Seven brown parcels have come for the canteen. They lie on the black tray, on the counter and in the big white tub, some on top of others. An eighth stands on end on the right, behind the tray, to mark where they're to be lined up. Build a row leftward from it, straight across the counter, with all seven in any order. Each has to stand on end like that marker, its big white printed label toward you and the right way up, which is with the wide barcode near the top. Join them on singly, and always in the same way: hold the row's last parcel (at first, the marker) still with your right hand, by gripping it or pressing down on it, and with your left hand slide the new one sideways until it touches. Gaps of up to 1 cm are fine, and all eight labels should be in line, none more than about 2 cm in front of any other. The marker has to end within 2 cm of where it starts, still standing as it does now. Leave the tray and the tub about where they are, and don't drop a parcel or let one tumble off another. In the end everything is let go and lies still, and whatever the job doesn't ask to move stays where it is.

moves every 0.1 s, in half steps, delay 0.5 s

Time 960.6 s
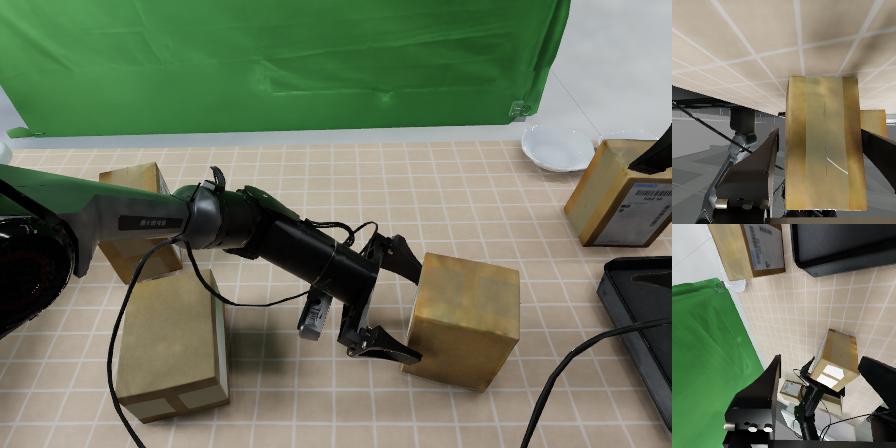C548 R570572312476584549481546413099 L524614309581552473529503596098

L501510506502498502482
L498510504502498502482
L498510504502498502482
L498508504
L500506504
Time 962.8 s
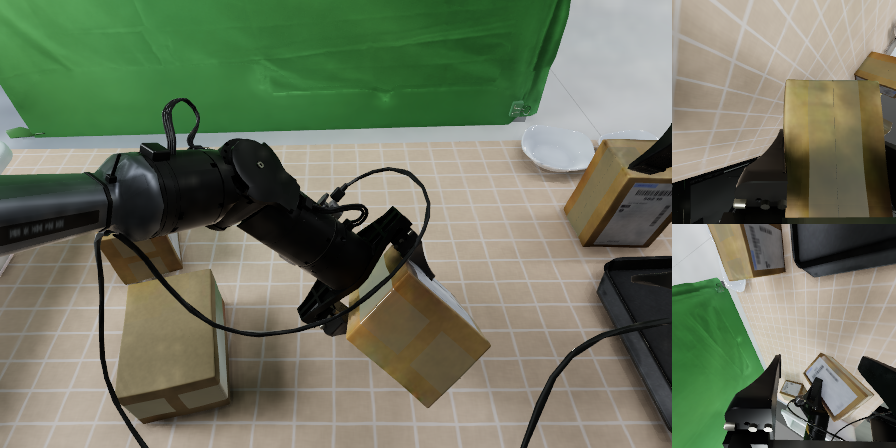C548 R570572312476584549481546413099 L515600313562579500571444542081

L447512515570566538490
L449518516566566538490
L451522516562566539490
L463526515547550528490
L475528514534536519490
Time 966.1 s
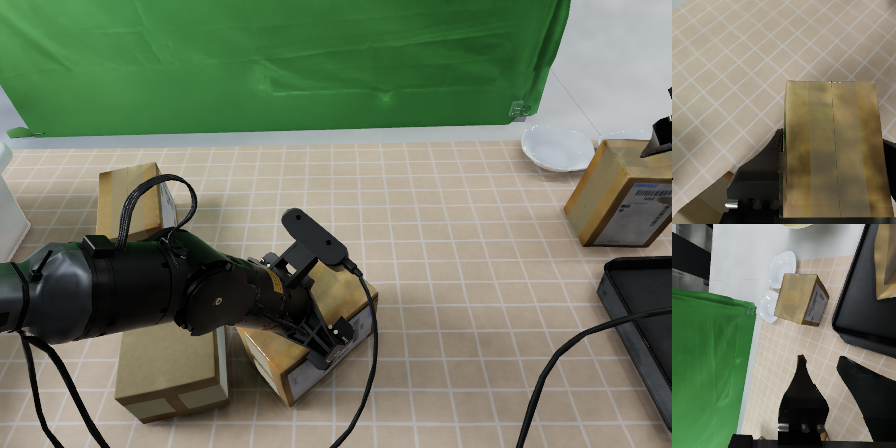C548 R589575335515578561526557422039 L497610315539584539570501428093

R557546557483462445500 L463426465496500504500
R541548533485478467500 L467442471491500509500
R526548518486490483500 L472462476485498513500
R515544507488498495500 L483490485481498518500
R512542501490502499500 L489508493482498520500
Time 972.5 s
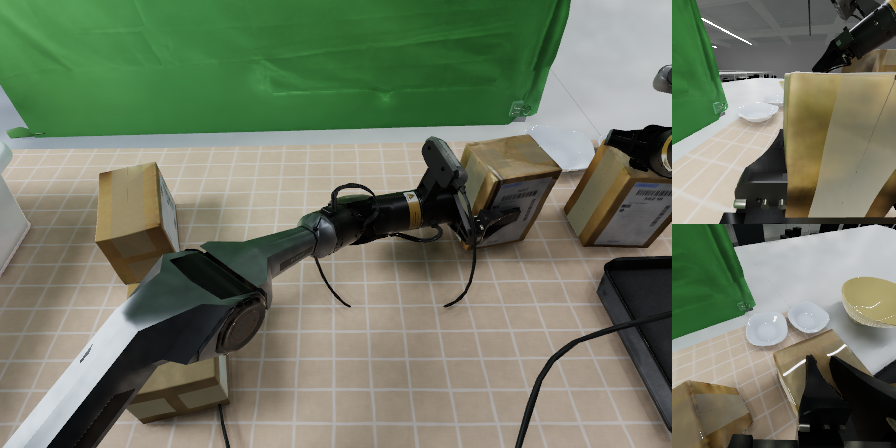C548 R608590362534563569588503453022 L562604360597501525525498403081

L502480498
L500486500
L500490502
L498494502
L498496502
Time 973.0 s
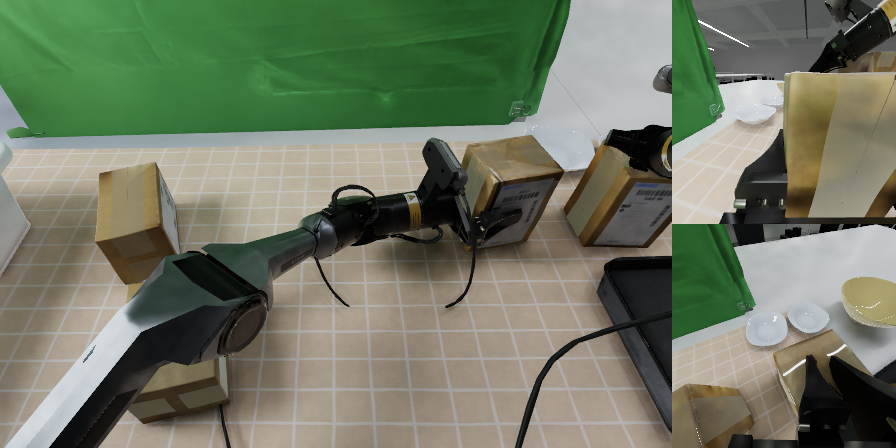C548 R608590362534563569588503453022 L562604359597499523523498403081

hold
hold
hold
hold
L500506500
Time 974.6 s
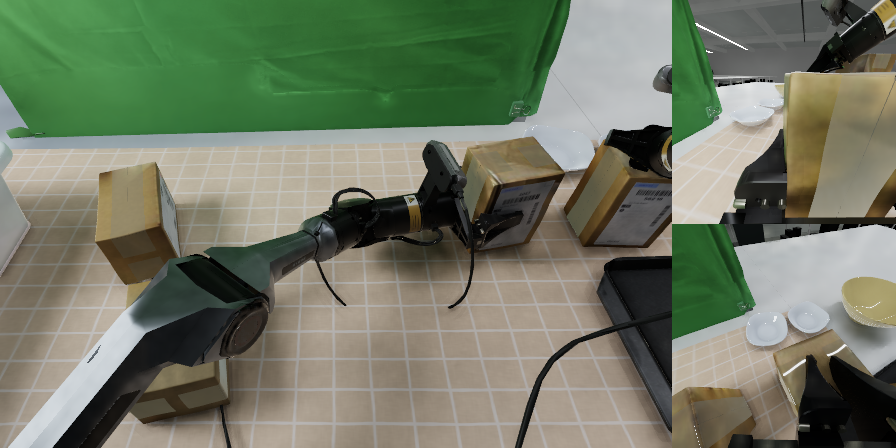C548 R608590362534564569588503453022 L562604358598497522522498402081

L480520498
L455516490
L433506486
L412500485
L404502486
L409504492492492503500
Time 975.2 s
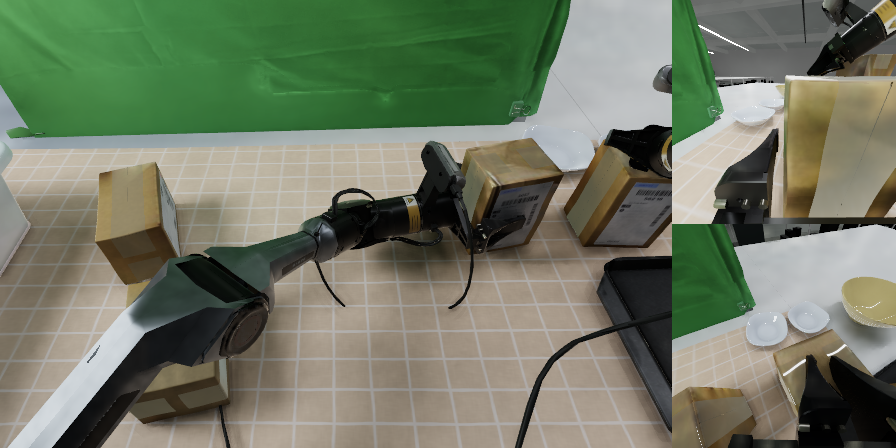C548 R608590362534564569588503453022 L562605358597496523523498403099

L415506497482486506500
L427508514461468509500
L436510526445456513500
L445514535429444512500
L449518535422438509500
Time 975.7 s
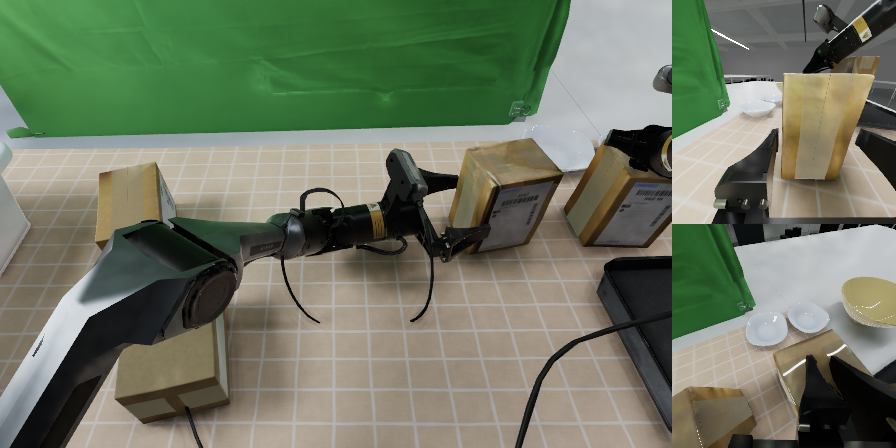C548 R608590362534564569588503453022 L547605355597497523523497403099

L462520523420438501496
L467522515419436497500
L477520508421438489495
L484518501420438483500
L495516492422442475500
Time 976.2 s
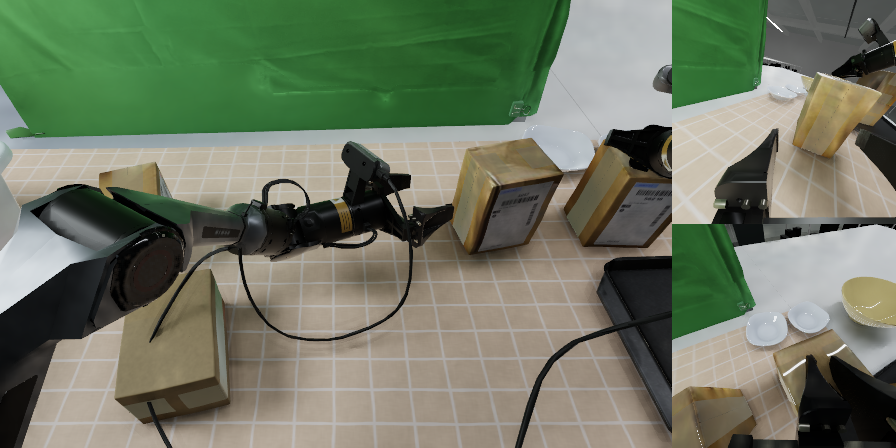C548 R608590362534564569588503453022 L533603361588513547548471417099

L505510488423444471500
L513504483423448465500
L518504478422450461500
L522504476422452459500
L526506474422456459500
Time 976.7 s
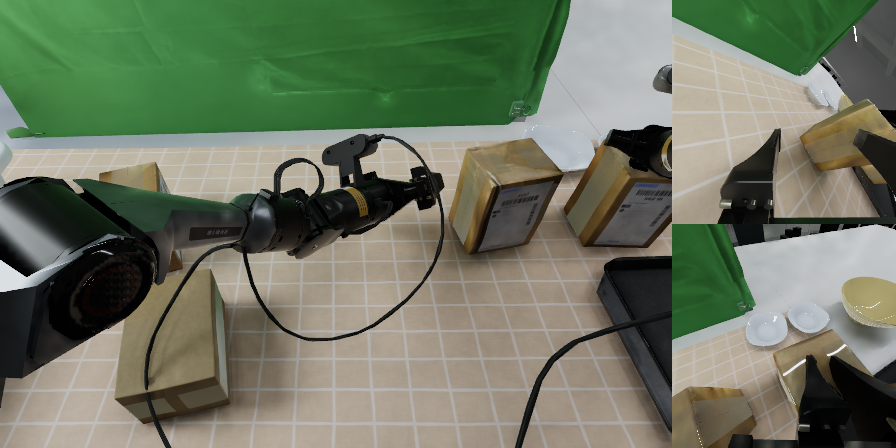C548 R608590362534564569588503453022 L527605366564539567570434472094

L534510473426462458500
L540518472428468460500
L542532478447478472500
L543536486464488483500
L529534489481496494500
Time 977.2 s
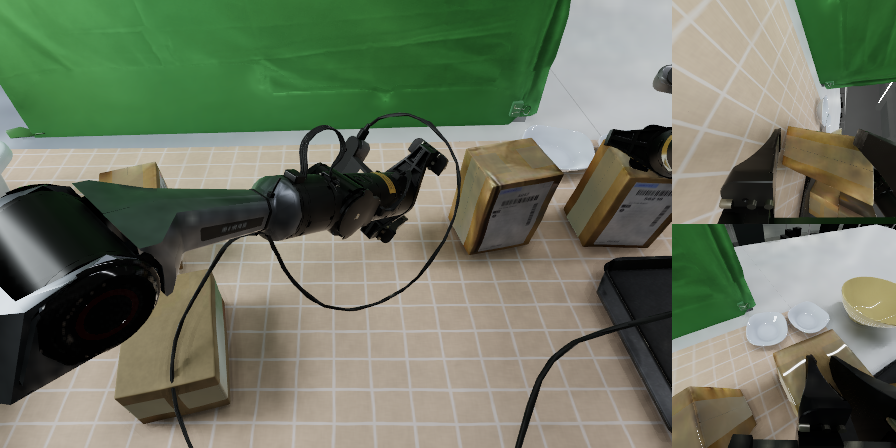C548 R608590362534564569588503453022 L528606364552557563547419535094

L515528491490500501500
L505522492494502503500
L501520494496504504500
L501520494497504506500
L499520494497504506500
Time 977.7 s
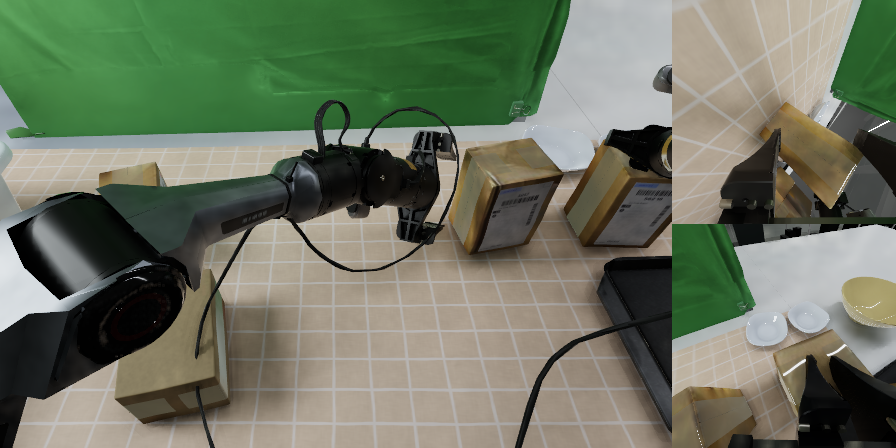C548 R608590362534564569588503453022 L536607361556565552516430570094

L499518494496502504500
L500512496
L500506498
hold
hold
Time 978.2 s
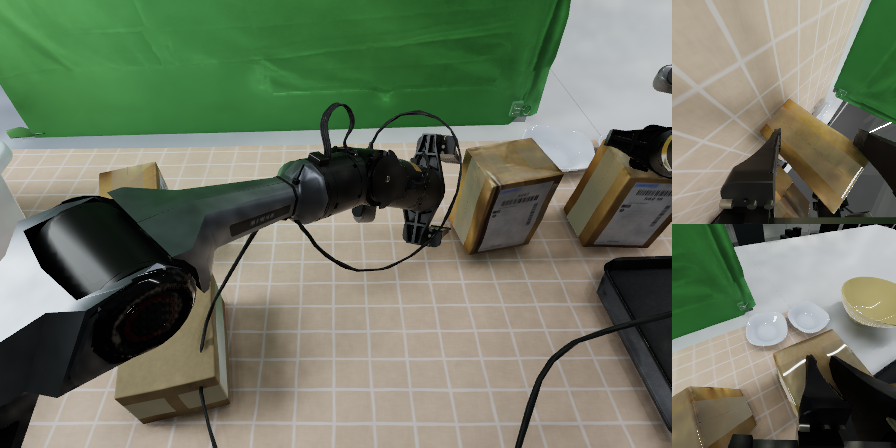C548 R608590362534564569588503453022 L537609360557565550515432572094

hold
hold
L512500503504502500500
L525500506508502497500
L543498510509504493500
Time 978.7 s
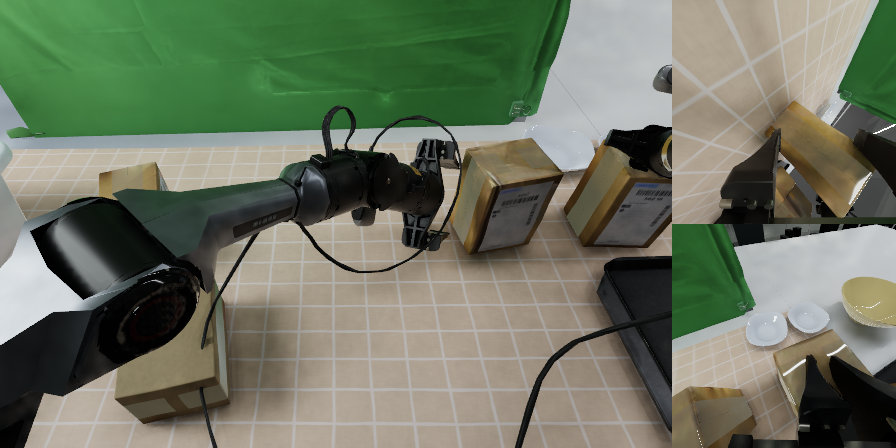C548 R608590362534564569588503453022 L537610360556567549516433573094

L555494513513504491500
L564490517515502487500
L567488514515502485500
L567488514517502483500
L567488514516502481500
L565488514516502481500
L563486513516500481500
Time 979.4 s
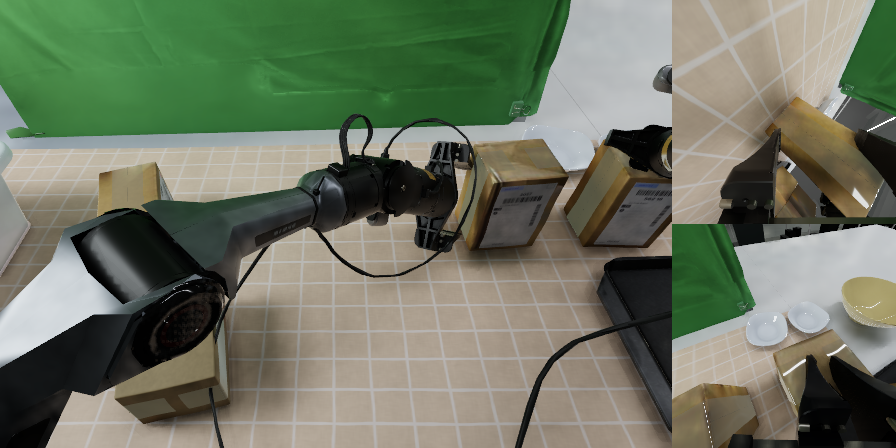C548 R608590362534564569588503453022 L543612361558565550518431570094

L557486511516500479500
L551484512516500479500
L541484511516500481500
L535484511514498481500
L523484508509498485500
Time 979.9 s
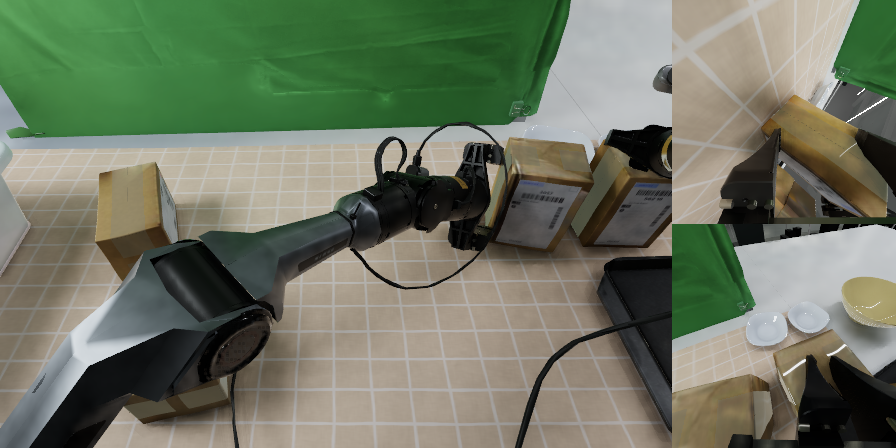C548 R608590362534564569588503453022 L557612364566553554513422561094

L514482503505498488500
L500482500500498496500
L488482499496498500500
L476484500492496503500
L466484501491496507500
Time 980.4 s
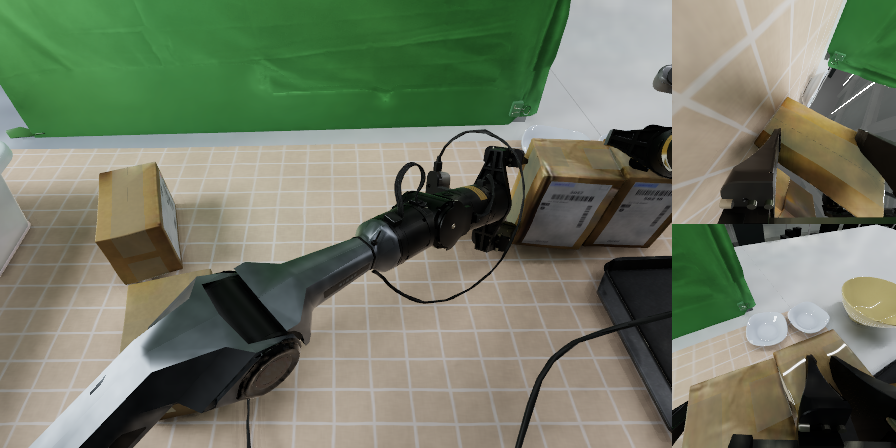C548 R608590362535563569588503453022 L566613366571541558505415553094

L472484504494498505500
L480486506
L487488509
L491490507
L493488507
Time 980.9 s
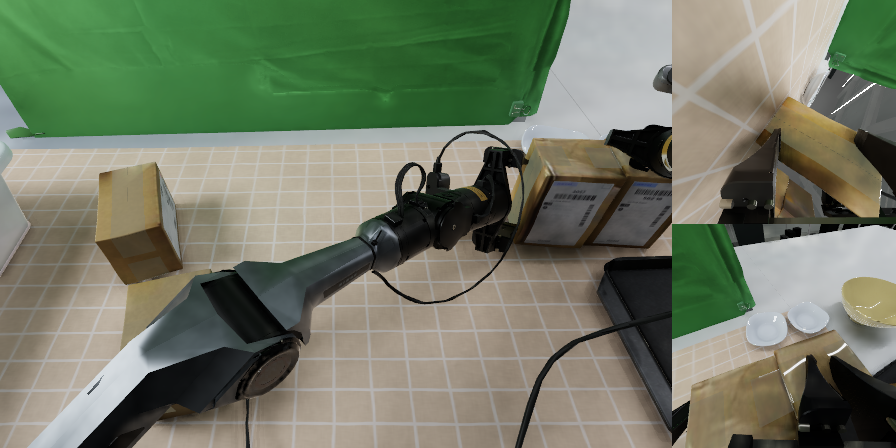C548 R608590362535563569588503453022 L565613365570542557506417555094

L493486507
L495486508
L497490506
L498496504
L500496500
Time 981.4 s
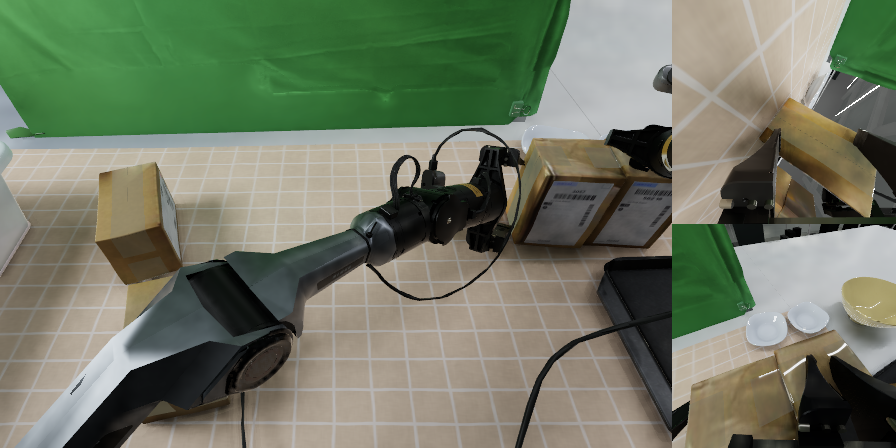C548 R608590362535563569588503453022 L563612365569545556508418556094

L502496500
hold
hold
hold
R502506498
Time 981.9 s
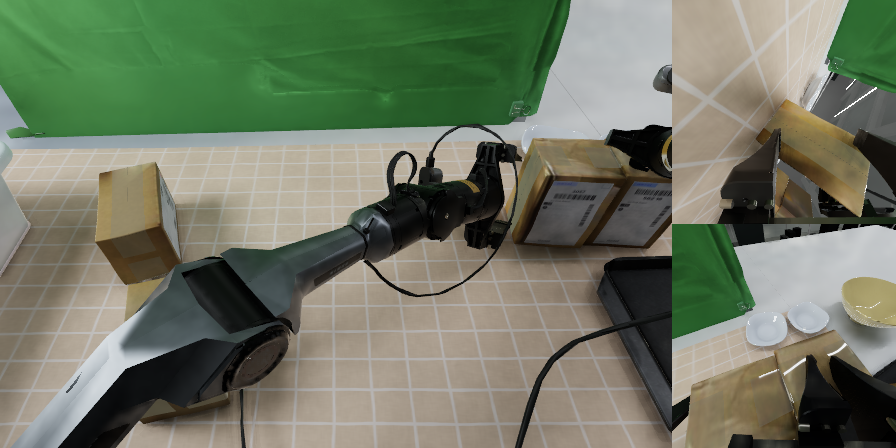C548 R608590362535563569588503453022 L562611366569545557507418556094

R502510498498502500500
R502510498
R500510498
R500508498
R500508498
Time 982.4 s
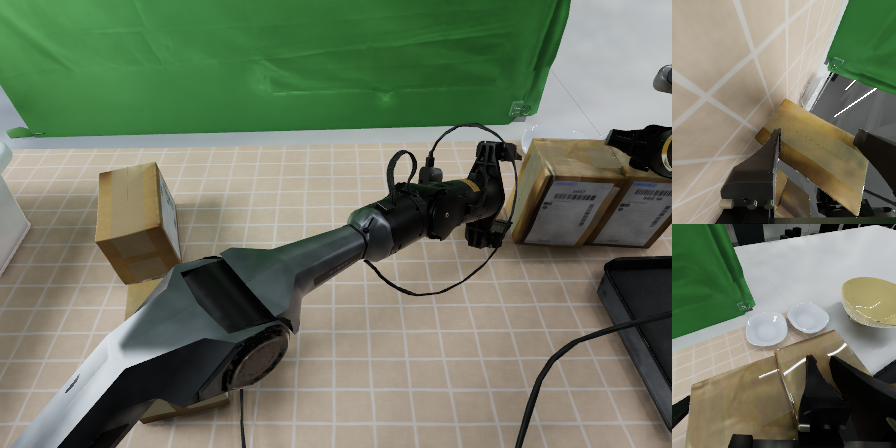C548 R608590362535563569588503453022 L562611366569545557506418557094

R500508498
R500508498
R500508498
R502508498
R500506498
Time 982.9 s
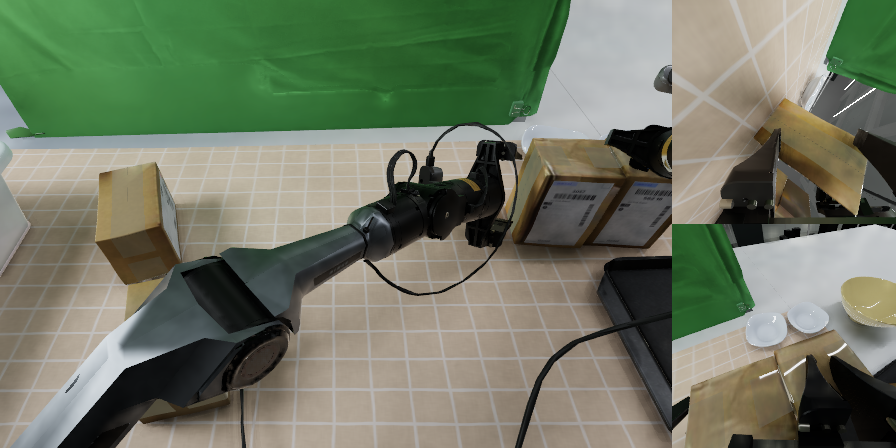C548 R608591362535563569588504452022 L562611366569544557506418557094

R500506500
R500506500
R500504498
R500504500
R500504500
R500504500
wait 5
R500490500502498500500
R498478502506498499500
R498480502
R498482502
R498482500
R498482500
R498482500
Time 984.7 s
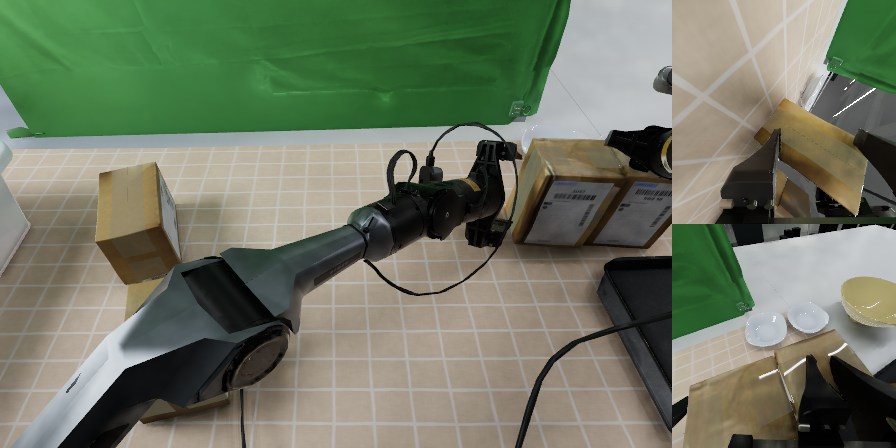C548 R608591362535563569588503453022 L562611366569544557506418557094

R498482500
R498484500
R498486500
R498486502
R498488502
R498488502
R498490504
R500490504
R500492504
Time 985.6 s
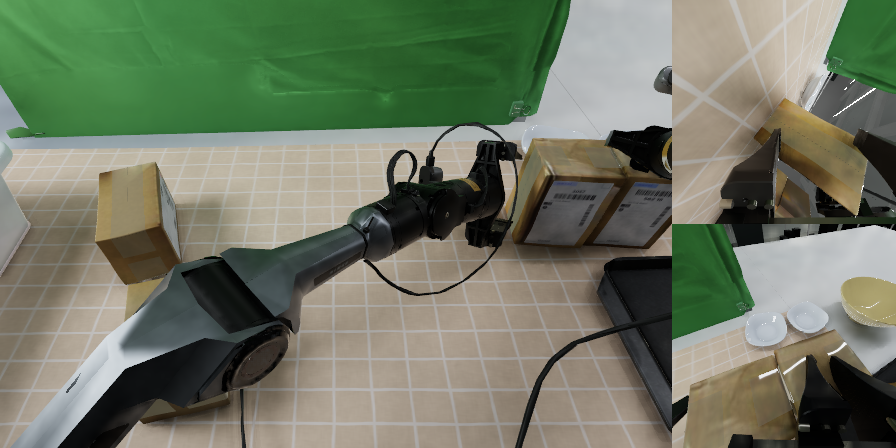C548 R608591361535563569588503452022 L562611366569544557506418557094

R500492504
R500492502
R500494502
R500494502
R500494502
R500496502
R500496502
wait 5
R500490500 L486498503499500508500
R500480500504500500500 L474496504499502514500
R500474500506500497500 L428490506497510534500
R502472498506500497500 L386484508495518553500
R502482498 L344478505494524565500
R502490498 L323474499494526569500
L314476488496528567506
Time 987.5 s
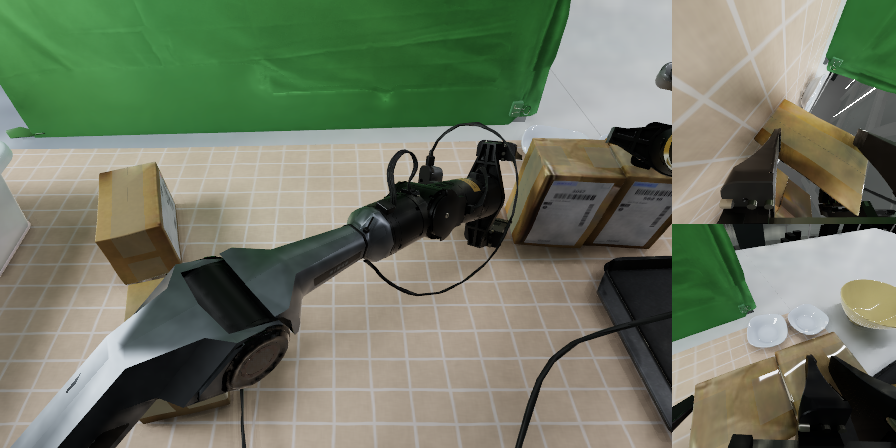C548 R608589362535562570588504453022 L562611366568545557508418556094

L314478480496530565506
L313478474495530561500
L315478472493528559500
L315478468493526555500
L314478466492526551500
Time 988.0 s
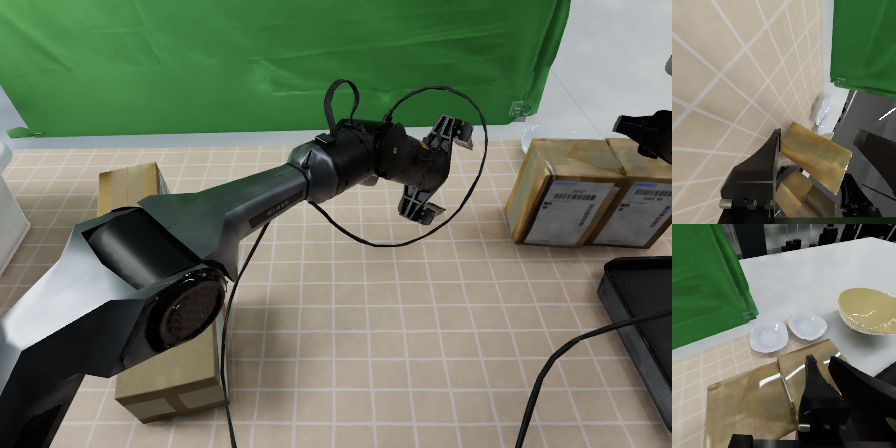C548 R608584362535559573588505454022 L536605369554568549542428555095

L314478464492526549500
L314478462492524547500
L314482458492520543500
L314484456491518541500
L314494456489514537500
